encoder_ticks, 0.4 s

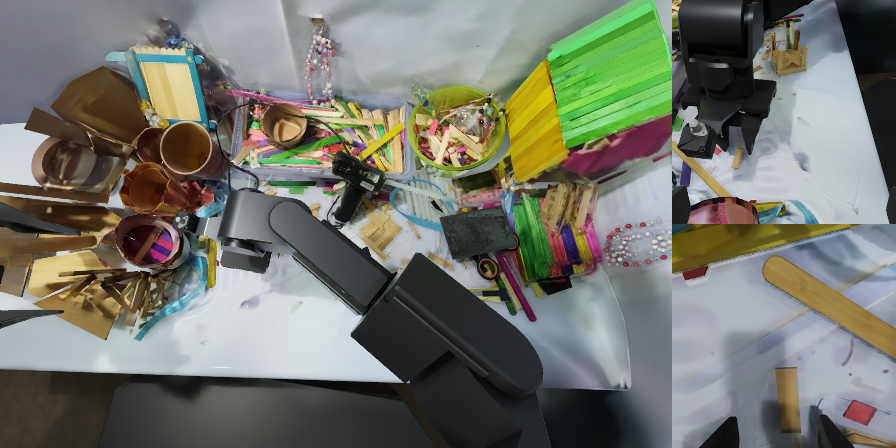R joints -51 6 70 -72 -49 31 80, 413 68 34, 0 17 -99, 100 0 0, 33. L joints 27 -71 -40 101 58 -58 -6, 320 229 219, 13 -93 -35, -99 -14 0, 86. Camera 314 -85 603, 27 3 -96, 15 -99 1
1473,2122,2848,1227,1494,2400,2956,33,2358,1241,1588,3201,2712,1390,1984,86

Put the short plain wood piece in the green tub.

1470,2124,2848,1229,1494,2399,2955,34,2358,1241,1588,3201,2712,1390,1984,86
